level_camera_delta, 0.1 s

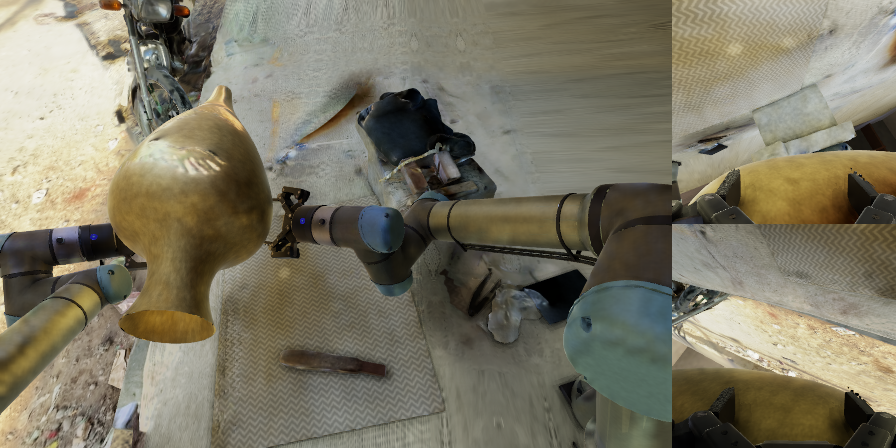R -239 602 467, -83 38 41, -22 46 -86, 88. L -456 604 465, 84 39 37, -21 -39 89, 87. Camera 925, -11 80 59, 99 14 0

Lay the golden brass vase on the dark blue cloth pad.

R506486502501499501499 L509486503502500499499
